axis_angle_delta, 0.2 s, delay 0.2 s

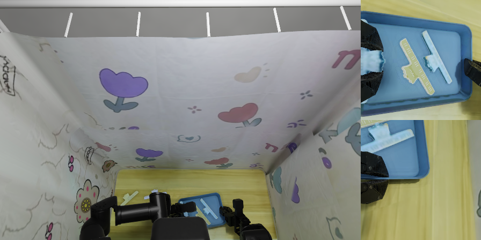R 275 -257 23, 51 28 -82, 17 -96 -22, 2. L 244 -45 43, 7 -41 -91, -99 -16 0, 35. Camera 76 -12 1446, 50 1 -87, 0 -100 -1

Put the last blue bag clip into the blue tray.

right position: 0.0 0.0 0.0; rotation: -0.71 0.41 0.58 0.1; gripper: 0.0
left position: -0.3 -0.2 -2.0; rotation: 0.00 0.98 -0.19 0.2; gripper: 0.0
